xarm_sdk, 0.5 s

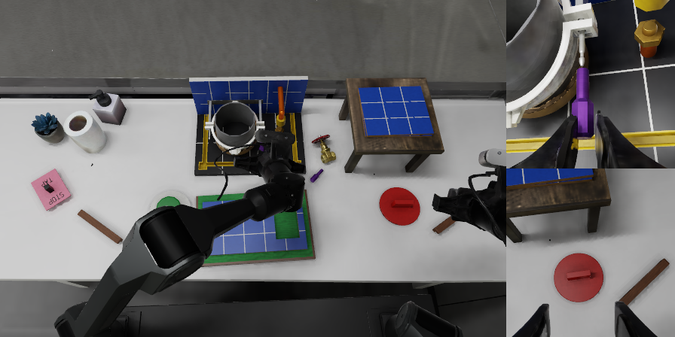R 203 -358 282, 59 -10 -80, -16 -99 0, 37. L 395 -25 75, 70 18 -69, 0 -96 -26, 12. Camera 3 5 849, 42 -1 -91, -2 -100 0
right.set_servo_cartesian([203.5, -358.3, 282.5, 179.9, -36.6, -9.4])
right.set_gripper_position(323)
left.set_servo_cartesian([394.5, -25.4, 74.9, -159.2, -42.4, -14.7])
left.set_gripper_position(110)

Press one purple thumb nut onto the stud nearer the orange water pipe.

right.set_servo_cartesian([203.7, -358.6, 282.6, 179.8, -36.6, -9.4])
right.set_gripper_position(326)
left.set_servo_cartesian([399.5, -25.4, 75.1, -159.4, -42.4, -14.1])
left.set_gripper_position(0)
